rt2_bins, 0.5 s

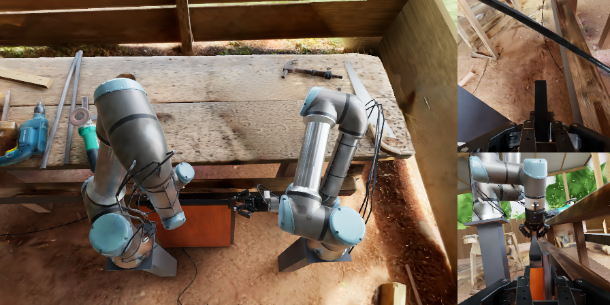R 196 -14 -135, 3 100 3, 99 -3 -16, 29. L 201 337 -118, -12 58 -80, 99 -2 -16, 20. Camera -194 25 1074, 47 -3 -88, -4 -100 1

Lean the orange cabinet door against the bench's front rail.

0 128 128 126 128 128 128 255 128 128 126 128 128 128 255
